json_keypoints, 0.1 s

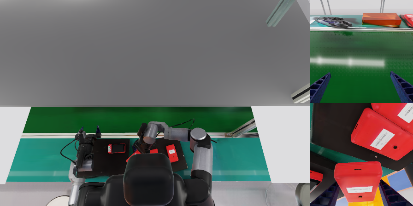R 233 62 88, -27 31 -91, -76 -65 0, 61. L 436 399 118, 96 4 -26, 4 -100 0, 103. Camera 58 -42 1281, 43 -2 -90, -4 -100 0
{"right": {"points": [264.4, 25.1, 197.4, 263.3, 88.4, 87.7, 201.8, 35.8, 87.9]}, "left": {"points": [320.2, 394.0, 149.0, 438.6, 337.0, 118.0, 433.5, 460.3, 117.6]}}

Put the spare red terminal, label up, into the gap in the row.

{"right": {"points": [292.9, -7.0, 197.1, 268.3, 46.1, 87.6, 233.6, -7.3, 88.0]}, "left": {"points": [320.1, 394.0, 149.1, 438.5, 337.1, 117.9, 433.3, 460.4, 117.6]}}
